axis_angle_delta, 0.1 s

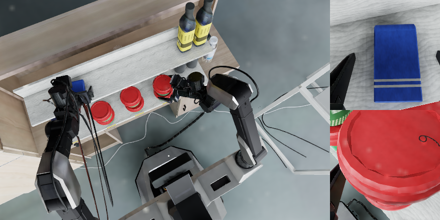R 440 -169 193, 69 62 -38, 67 -74 0, 105. L 541 169 326, 74 -20 -64, -26 -97 1, 99. Camera 99 14 1117, 25 -14 -96, -48 -88 0

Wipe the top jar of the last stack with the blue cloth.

right position: 0.0 0.0 -0.1; rotation: -0.03 0.95 0.32 0.2; gripper: 6.5
left position: 0.0 0.1 0.0; gripper: 5.8
